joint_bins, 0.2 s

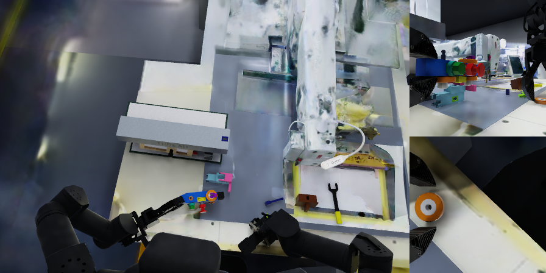R joints -48 -67 102 -120 34 20 53, 230 -262 15, -1 1 -100, 71 70 0, 60. L joints -59 38 -143 -93 -17 27 70, 313 60 104, 57 -82 0, 0 0 -100, 26. Camera 62 -41 1441, 37 2 -93, 9 -100 1

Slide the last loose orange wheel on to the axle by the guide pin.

128 129 128 129 128 128 128 145 128 128 128 128 128 128 128 0
